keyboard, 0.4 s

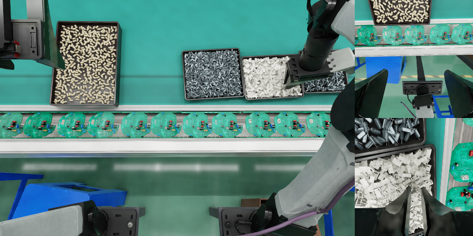R 355 493 338, 33 94 -3, -7 -1 -100, 15. L -245 250 217, 2 89 46, 100 -1 -1, 87. Camera 558, 0 91 41, 100 0 0

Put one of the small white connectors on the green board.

R> a1 x11
